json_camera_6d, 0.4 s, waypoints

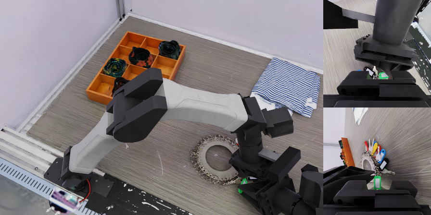R 220 226 673, -37 -17 91, 38 87 32, 18. L 232 187 704, 31 83 47, -75 51 -41, 14. Camera 719, 1 -57 -82
{"right": {"position": [0.220, 0.226, 0.673], "rotation": [0.846, -0.468, 0.255, 0.385, 0.867, 0.317], "gripper": 0.018}, "left": {"position": [0.232, 0.187, 0.704], "rotation": [0.584, 0.227, -0.779, -0.752, 0.513, -0.414], "gripper": 0.014}}

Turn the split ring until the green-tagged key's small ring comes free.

{"right": {"position": [0.219, 0.237, 0.674], "rotation": [0.840, -0.462, 0.284, 0.386, 0.877, 0.287], "gripper": 0.000}, "left": {"position": [0.228, 0.186, 0.711], "rotation": [0.599, 0.245, -0.762, -0.745, 0.519, -0.419], "gripper": 0.014}}
